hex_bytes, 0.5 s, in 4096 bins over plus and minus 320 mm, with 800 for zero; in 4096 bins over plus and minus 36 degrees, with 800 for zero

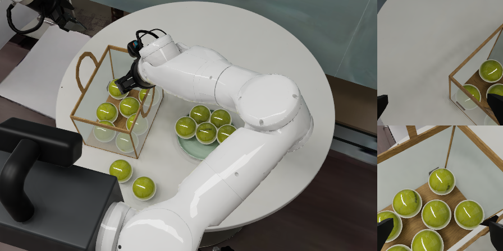R -137 928 745, -36 81 46, 79 0 61, 88. L -307 858 900, 51 81 29, 48 0 -88, 87. Camera 1165, 1 84 54, 100 -1 0

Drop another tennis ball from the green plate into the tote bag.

7FD80A7F57FC8048022F38008008008008008002F9
